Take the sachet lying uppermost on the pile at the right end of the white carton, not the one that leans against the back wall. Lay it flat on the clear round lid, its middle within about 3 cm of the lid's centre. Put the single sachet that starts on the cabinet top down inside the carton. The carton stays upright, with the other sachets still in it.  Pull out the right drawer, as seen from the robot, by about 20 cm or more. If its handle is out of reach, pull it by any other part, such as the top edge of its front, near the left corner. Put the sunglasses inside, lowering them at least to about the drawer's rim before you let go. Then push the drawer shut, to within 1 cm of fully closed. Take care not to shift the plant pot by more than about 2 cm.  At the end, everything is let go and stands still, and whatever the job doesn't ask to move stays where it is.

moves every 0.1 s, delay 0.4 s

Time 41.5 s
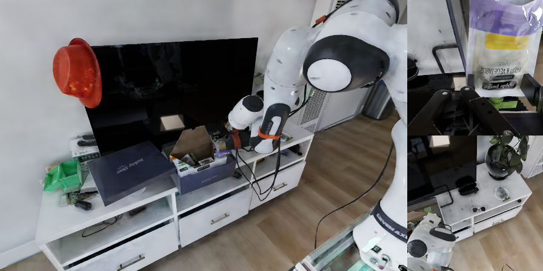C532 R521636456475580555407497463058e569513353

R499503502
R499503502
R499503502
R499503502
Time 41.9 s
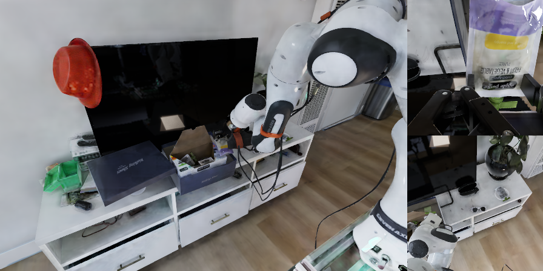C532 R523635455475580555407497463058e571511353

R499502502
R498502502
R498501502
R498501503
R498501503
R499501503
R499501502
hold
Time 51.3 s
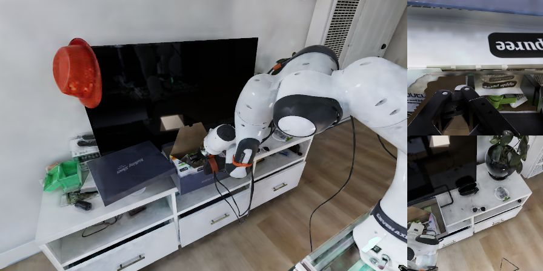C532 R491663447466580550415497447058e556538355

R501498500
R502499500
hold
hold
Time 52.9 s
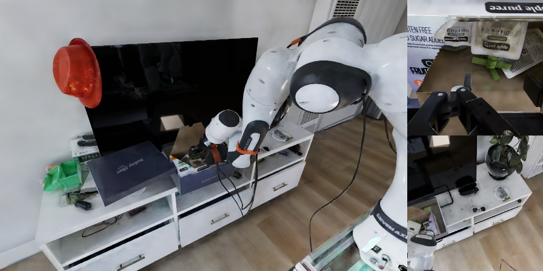C532 R496648444470582548414499449063e564522354

R539496525487501494493
R536498524488502494492
R530499523489502495492
R523502520490503496494
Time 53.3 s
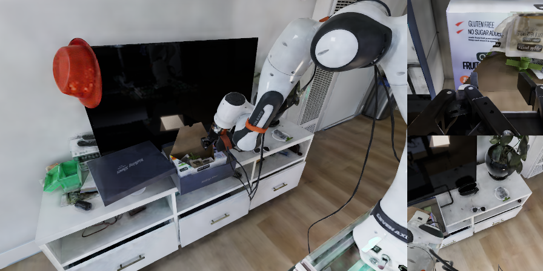C532 R511644450479590537413500451047e579511368

R515503516492503498500
R510504514493503499495
R507505513494502499495
R506505513494502500500
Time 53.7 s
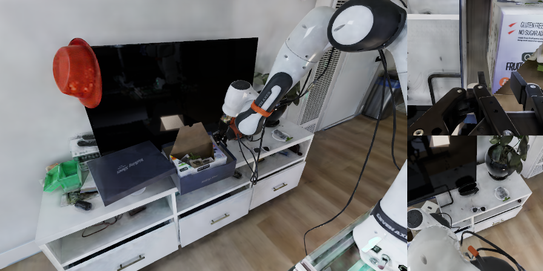C532 R523642456486595528412501452035e592507377

R505505513495503500500
R504505513496503500500
R504505513496503500500
R503506512496503501500
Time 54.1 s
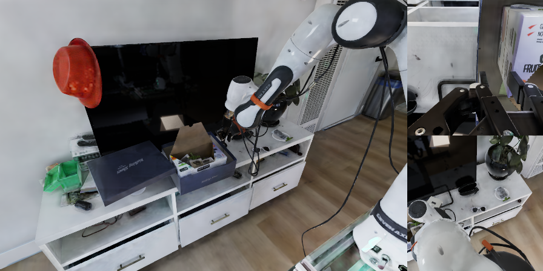C532 R529642459490597522412502452031e596507380

R502506512496503501500
R500506511497503502500
R497507510498503502500
R496507508498503502500
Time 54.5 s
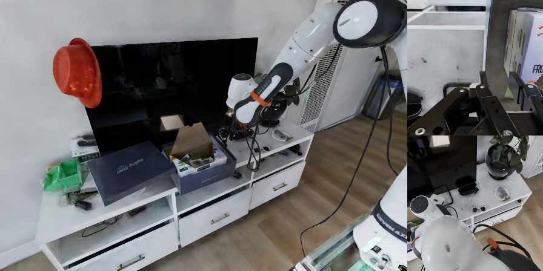C532 R532642461493598518412503453031e598507381

R495507507498502502500
R495507508498502502500
R495507508498503502500
R496507508499502502500
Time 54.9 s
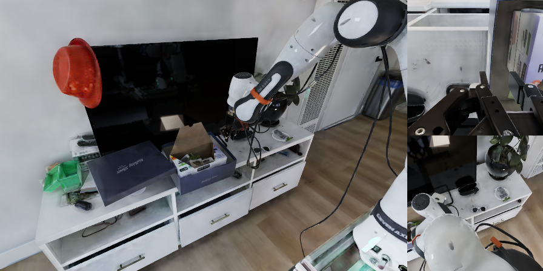C532 R534641462494598517412503453031e599507382

R496507506
R497506504
R497503502
hold
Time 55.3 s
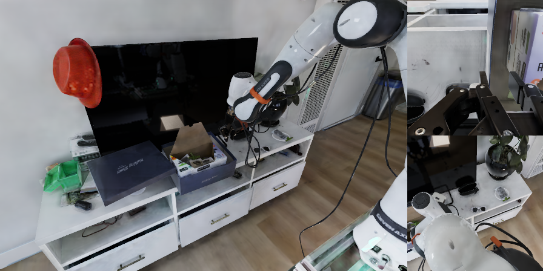C532 R533642462493599516411501454031e598507382

hold
R500498500
R501498499
R501498499
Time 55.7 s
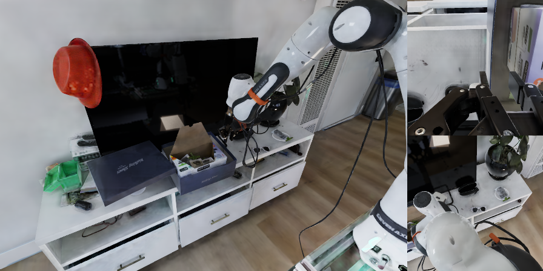C532 R532644464493599515411500455031e598509384

R501498499
R501498499
R501498499
R501498499
R501498499
R501499499
R501499499
R502499499
R502499498
R502500498
R502500499
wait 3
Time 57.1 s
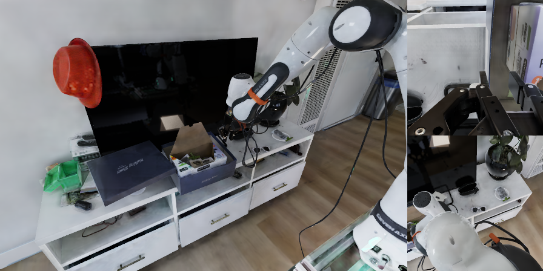C532 R532643464492598515411500455031e598509384

hold
R500513502
R500525503
R499525503
R497531505
R496531506
R494530508
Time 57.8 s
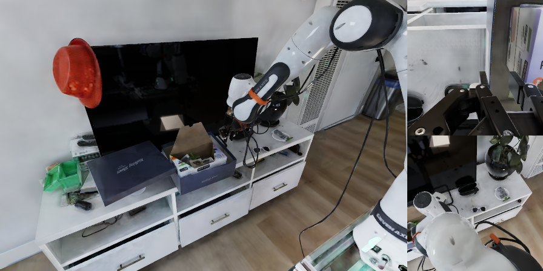C532 R533644464492599515411500455031e598509384

R493524509
R492521510
R491519510
R491518510
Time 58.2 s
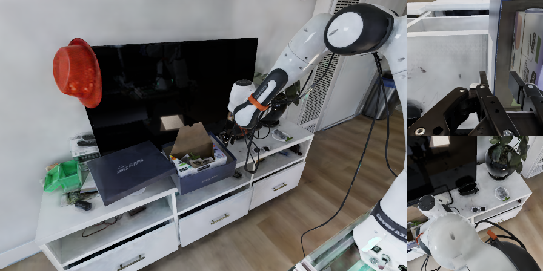C532 R534651463492599515411499455031e597512386

R491518510
R491516510
R491516510
R491516510
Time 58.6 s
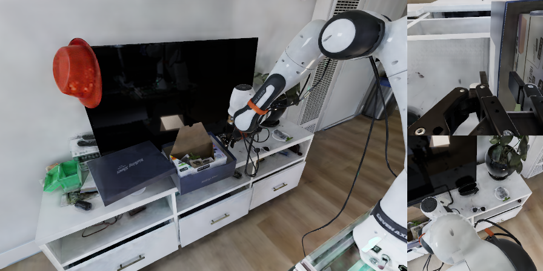C532 R534655463492599514411499455031e596515388

R491517510
R492514509
R492512509
R492510509
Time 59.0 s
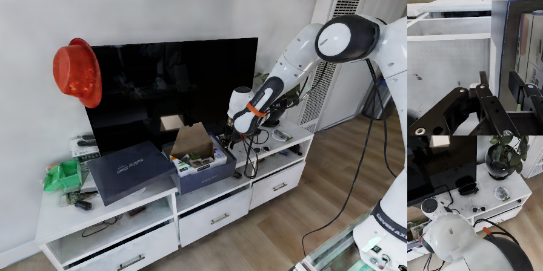C532 R534658464492599514411499455031e595517389

R492508508
R493508508
R493508508
R494507507
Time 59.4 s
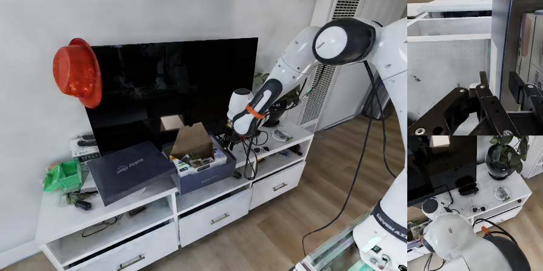C532 R534660464492599514411499455031e594518390

R496506505
R498503503
hold
hold
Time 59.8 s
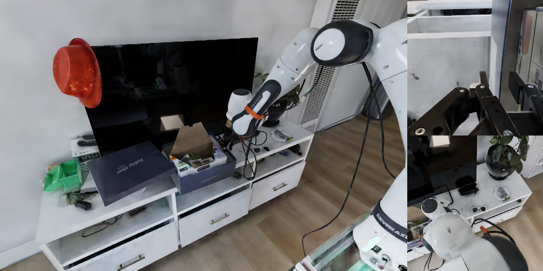C532 R532660465492599515411499455031e593519390

R501498499
R502498498
R502498498
R502499498
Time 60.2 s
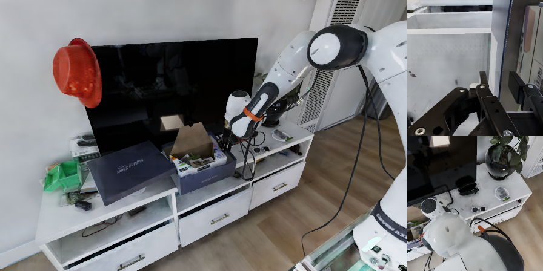C532 R531662466492598516411500454031e592521391

R502499498
R502499498
R502499498
R502499498
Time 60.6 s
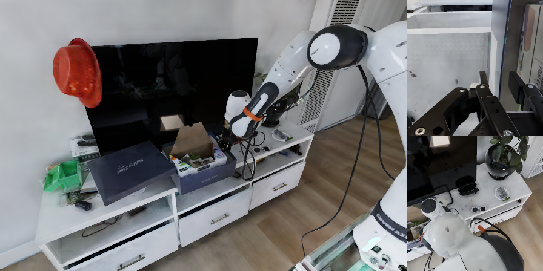C532 R531662467492598516411500455031e592521391

R502499498
R502499498
R502499498
R502499498
R501498498
R501498498
R501498498
R501499498
R501499498499500500469
R500500499499500500469
R500500500500500500472
R499500500500500500482
R501500501500500500493
R502500502
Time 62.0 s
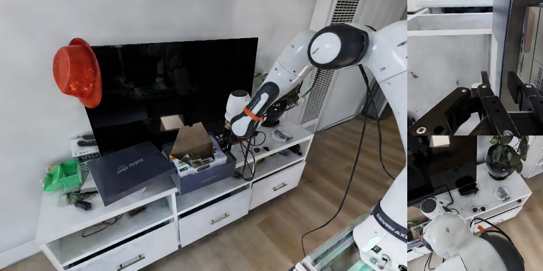C532 R532662466493599515411501455022e592521390

R502500502
R502500502
R502500502
R502500502
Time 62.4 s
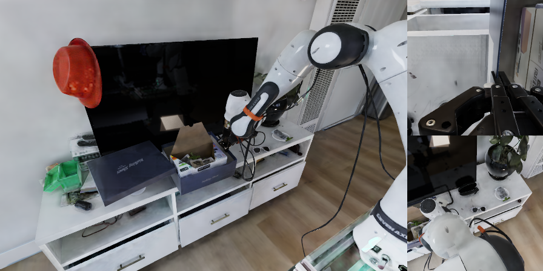C532 R531662466493599515411500454003e592521390

R502500502
R502500502
R509500503500502500497
R517501504500503500496
R524501506500505500497
R528501506500506500496
R529501505500506501496
R528501504500506501496
R526500503500506502496
R524500503501506502496
R517500502501505502496
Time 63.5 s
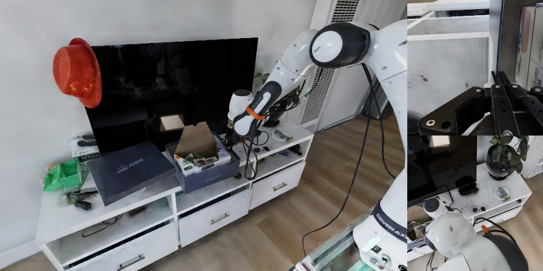C532 R537662467494599515410501457003e594520391

R514499502501505502496
R511499502501504502496
R510499503501504502496
R510499503501504502496
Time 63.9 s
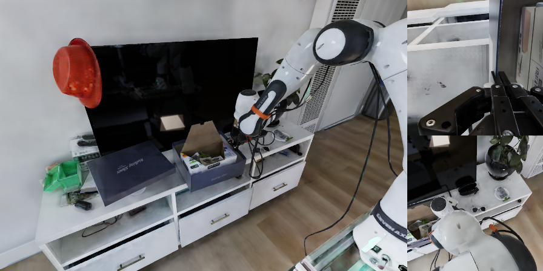C532 R545662468495599515408501461003e597519392

R508499503501504503496
R508499504502504503496
R509499504502504502496
R508499504502504502496
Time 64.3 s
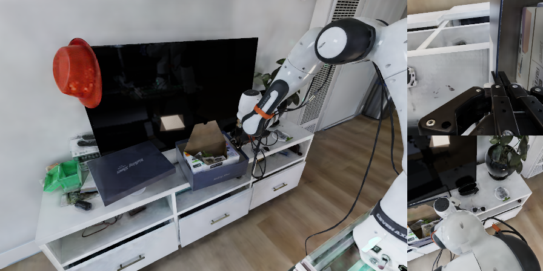C532 R549662469496599515407502463003e598518392

R505498504502503502496
R503498504501503503496
R501498504501503503496
R500498504501503503496
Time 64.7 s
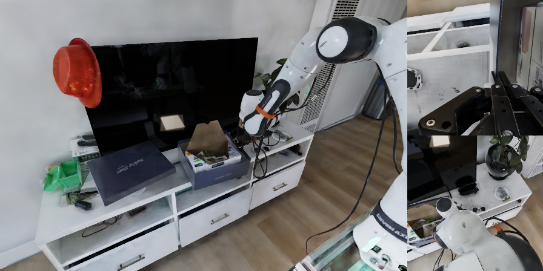C532 R552662469496599515406502465003e599517392

R499498504502502503496
R499498504502502503496
R499498504502502502496
R499498504
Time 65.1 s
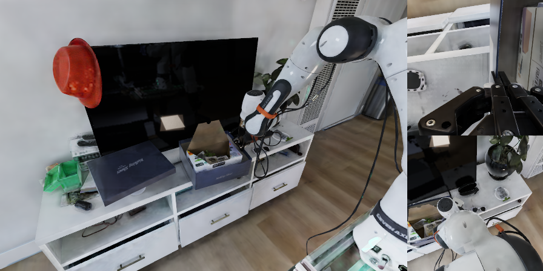C532 R553663469497599515406502466003e599517391

R498498504
R498498504
R497498503
R497498502
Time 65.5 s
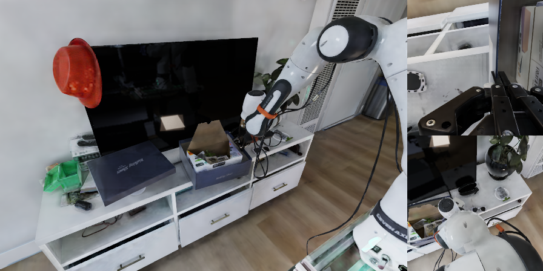C532 R553663469495599515406501467003e599517391

R496499502
R496499501
R496499501
R496499501
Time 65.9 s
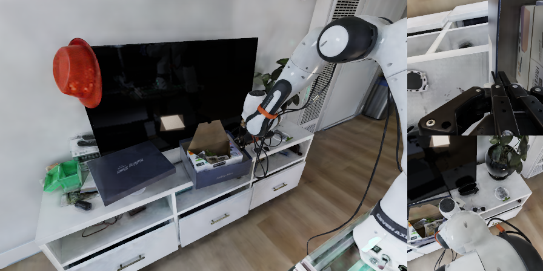C532 R554662469495599516405500468003e599517392

R496499501
R496499501
R496499501
R494499502500503501496
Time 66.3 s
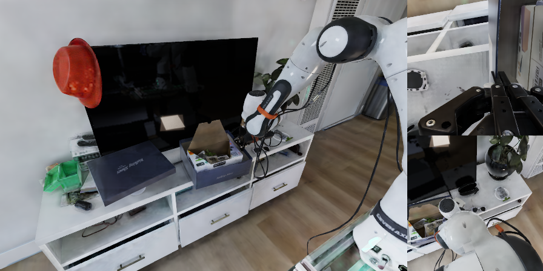C532 R554662470495599516405501468003e599517391

R491499502500506501496
R492500502499505500496
R491500501499506500496
R491501501499506500495
R493502500499505500495
R494503500498504500495
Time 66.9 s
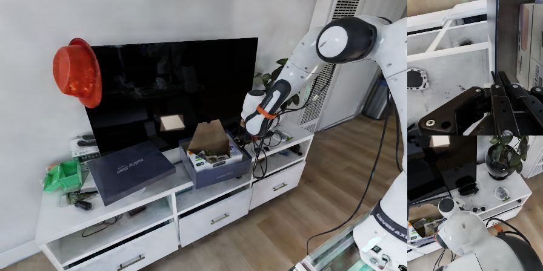C532 R553662470495598517405501469004e599517391

R496504499498503500495
R497504499498502499495
R497504499498502499495
R497504499498502499495
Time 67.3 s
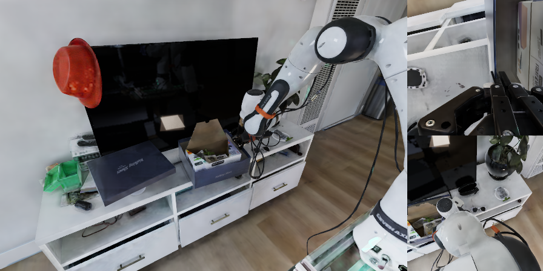C532 R551661471495598518404500473004e597517390

R497504499
R499505499
R500505498
R501505498
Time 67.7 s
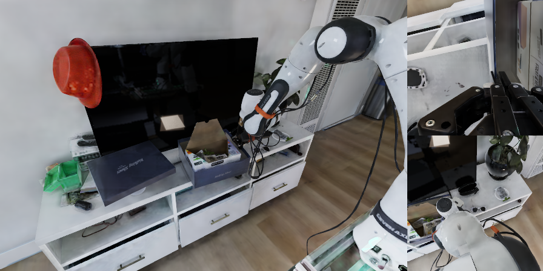C532 R551661471495598518404500473004e597517390

R501503498
R500502498
hold
hold
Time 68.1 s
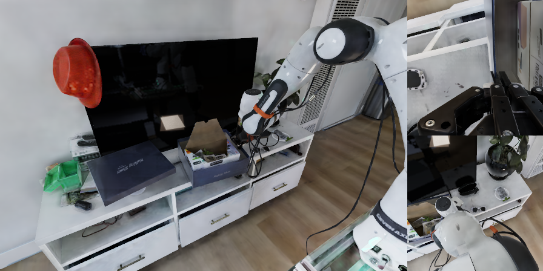C532 R550661471496598517403500475005e597517390

hold
hold
R500499499500500500521
R500499499500500500521
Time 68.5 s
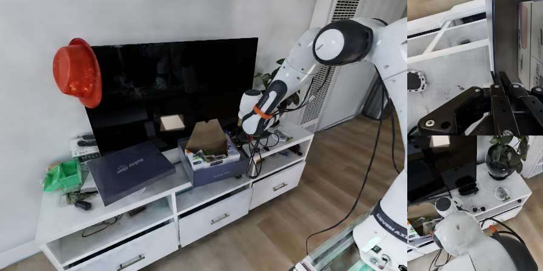C532 R551662471496599517403501475005e596518391

R500499499500500501520
R502501497500499500510
R505503496
R505503496
R505503496
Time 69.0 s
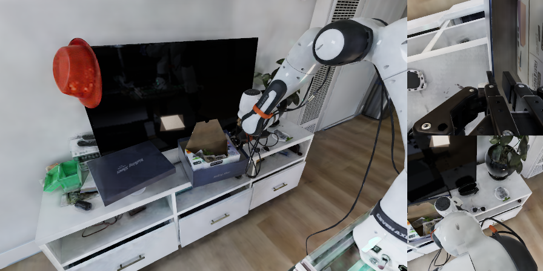C532 R550661472496598517403500476020e596518391

R505502497
R504501498
R503500500
R502499501
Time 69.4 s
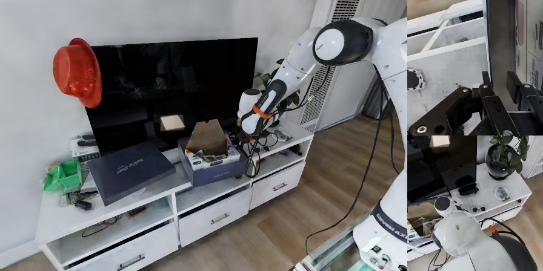C532 R549662471496598517403500476025e596518391

R502498501
R502486499
R502473497
R511462493501499500500
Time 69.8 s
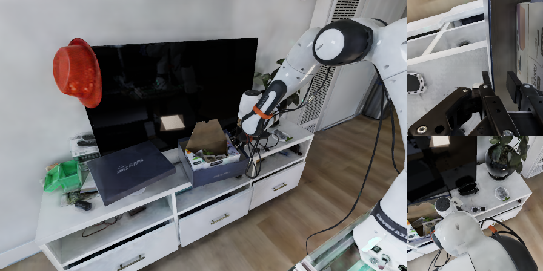C532 R550662470496599516403500476025e596518391

R520456489502499500500
R534465484503498499512
R544476481504497499512
R548486481505497499509
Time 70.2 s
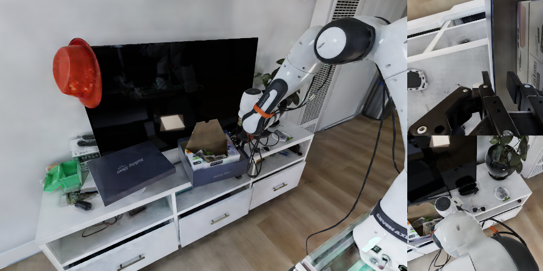C532 R550661471496599517403500475025e597517390

R537492484505497500500
R535501487505498499507
R534508490505498499507
R537514491505499499505
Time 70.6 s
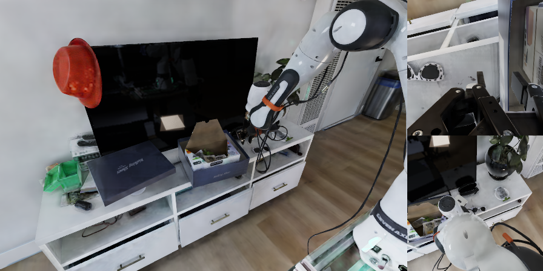C532 R559651468497598520403502474037e602508384

R526512493504499500500
R519521497503501500500
R513530502502503499500
R512540506501504499500
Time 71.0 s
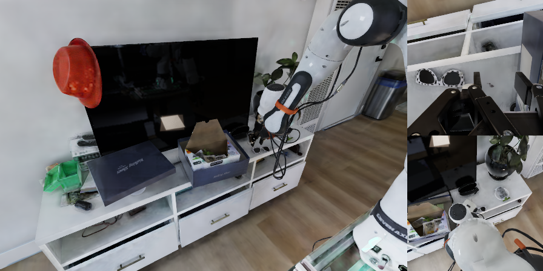C532 R571651465498597523404504473045e604505382

R507537507501504499500
R505540512501504499500
R505543516502505499500
R505547518502506499500
